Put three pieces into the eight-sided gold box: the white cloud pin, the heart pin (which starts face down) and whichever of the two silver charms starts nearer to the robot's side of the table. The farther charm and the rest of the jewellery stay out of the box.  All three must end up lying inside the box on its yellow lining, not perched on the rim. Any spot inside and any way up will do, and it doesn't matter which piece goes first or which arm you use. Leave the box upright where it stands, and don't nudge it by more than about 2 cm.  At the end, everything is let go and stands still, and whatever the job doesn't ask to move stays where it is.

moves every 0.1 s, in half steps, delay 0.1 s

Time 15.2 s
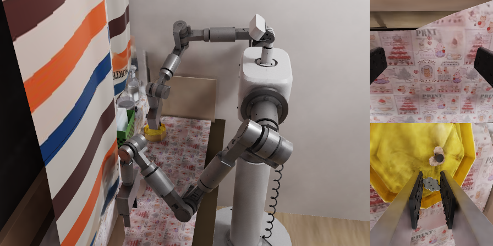C535 R464816691508594534513465593017e495704720 L445808524498600502515499599094e499782509

R502506502500500500507
hold
hold
hold
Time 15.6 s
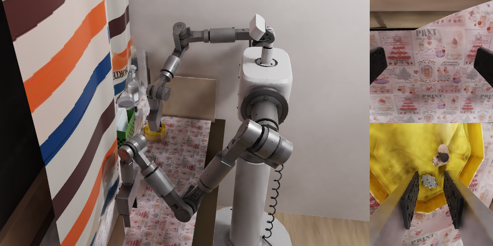C535 R464818691508594534513465593025e495705720 L445808524498600502515499599094e499782509

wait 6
R497480492
R498460484
R498446460496494501500
R502438439492490501500
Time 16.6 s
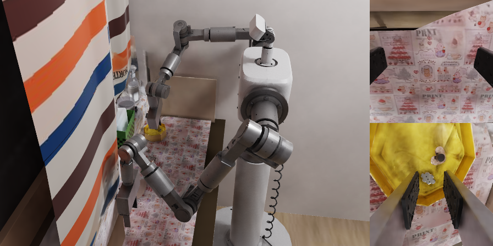C535 R464813689508594534512466593025e495703719 L445808524498600502515499599094e499782509

R512460410486484502508
R519486388482478502508
R524502382480476505500e498484456
R524508382481476507500e499486452
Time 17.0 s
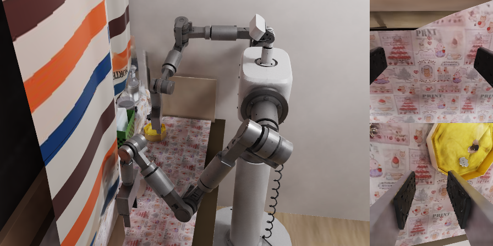C535 R466806669502597524501476597032e495698714 L445808524498600502515499599094e499782509

R524510384483476506500
R526510381483476506500
R526512379483474508500
R526512379485474508500
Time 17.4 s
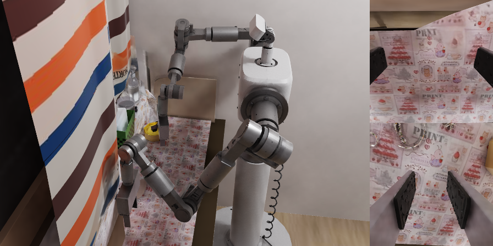C535 R471808644494599511484489598032e495698704 L445808524498600502515499599094e499782509

R526518381485476508500
R524522384485476510500
R517532403487480510500
R511540420489482508500
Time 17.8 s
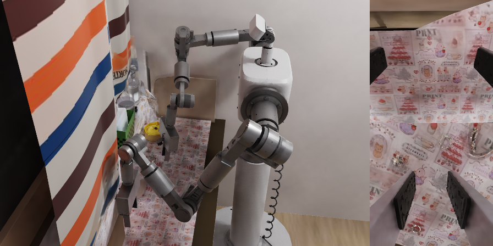C535 R476812619486599498468498595032e496703693 L445808524498600502515499599094e499782509

R507538447494490503500
R505530465e507552479
R502514484e503538492
R503504495
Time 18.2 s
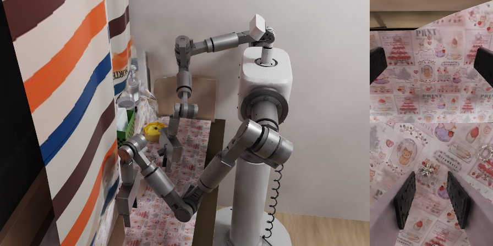C535 R477819609484599493462500593032e497711687 L445808524498600502515499599094e499782509

hold
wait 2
R495514497
R489526493
R491532495
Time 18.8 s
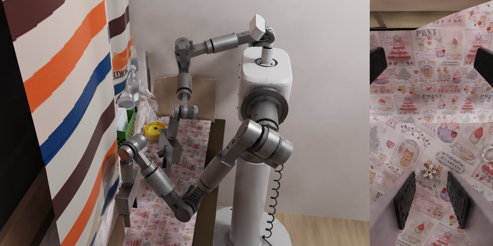C535 R476821609484599493463500593032e497714686 L445808524498600502515499599094e499782509

R493534495500500502500e508550497
R495526497e506552501
R501520496
R498510500502502500468
